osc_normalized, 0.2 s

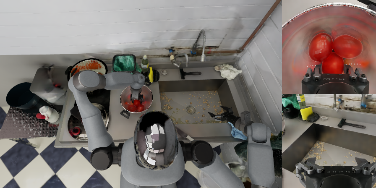R 299 -450 168, 73 34 -60, 40 -92 -4, 102. L 424 71 40, -5 1 -100, 12 99 1, 54. Camera -119 42 1150, 49 0 -87, -3 -100 -1

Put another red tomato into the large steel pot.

[0.000, 0.000, 0.000, 0.000, 0.000, 0.000, -1.00, 0.013, 0.015, 0.075, 0.000, 0.016, 0.000, 0.05]
